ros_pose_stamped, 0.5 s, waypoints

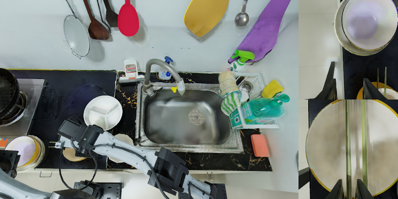R 179 284 281, 0 44 -90, 100 -1 0, 15. L 93 481 380, 10 29 -95, 99 -3 10, 31. Camera 63 14 1003, 43 -1 -90, 1 -100 1
right_pose: {position: {x: 0.1786, y: 0.2843, z: 0.2805}, orientation: {x: -0.693, y: -0.686, z: -0.157, w: 0.159}}
right_gripper: {position: 0.0154}
left_pose: {position: {x: 0.0926, y: 0.4809, z: 0.3795}, orientation: {x: -0.702, y: -0.694, z: -0.141, w: 0.067}}
left_gripper: {position: 0.0307}

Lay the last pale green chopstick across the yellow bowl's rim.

right_pose: {position: {x: 0.1791, y: 0.2343, z: 0.3305}, orientation: {x: -0.692, y: -0.689, z: -0.151, w: 0.155}}
right_gripper: {position: 0.0216}
left_pose: {position: {x: 0.0921, y: 0.4814, z: 0.3794}, orientation: {x: -0.701, y: -0.695, z: -0.142, w: 0.069}}
left_gripper: {position: 0.0313}
